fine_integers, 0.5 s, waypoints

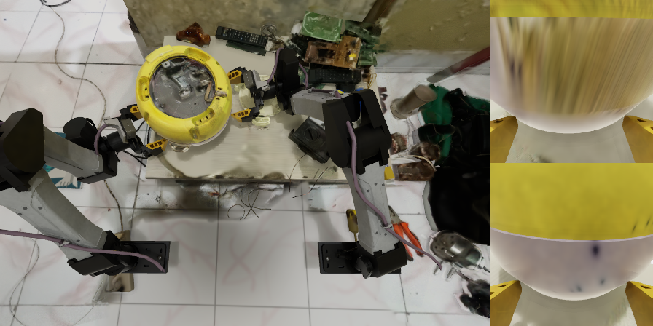R 450 41 72, -24 97 -4, 94 24 23, 94. L 369 260 57, 47 -88 -6, -87 -45 -18, 94. Camera 91 -4 644, 27 0 -96, 0 -100 0
44970,4080,7151,-9166,-14925,-11808,9365,36855,25952,5723,15613,-11387,16377,9399

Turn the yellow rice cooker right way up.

42937,5982,8045,-8681,-15030,-11396,9400,36182,24028,7358,14478,-12240,16307,9400
